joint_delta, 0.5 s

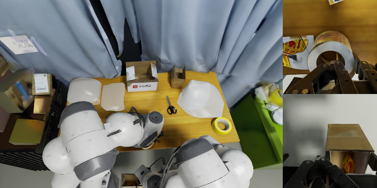R joints 125 19 -13 -170 20 191 1, -48 1 -25, 10 9 -99, -100 1 -10, 67. L joints 65 -9 -131 -157 -22 161 130, 192 -35 42, 0 0 -100, 5 -100 0, 23. Camera -120 28 1127, 51 0 -86, 1 -100 0

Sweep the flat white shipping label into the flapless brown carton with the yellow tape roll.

R500500500500500500500499 L487508518508537486467478
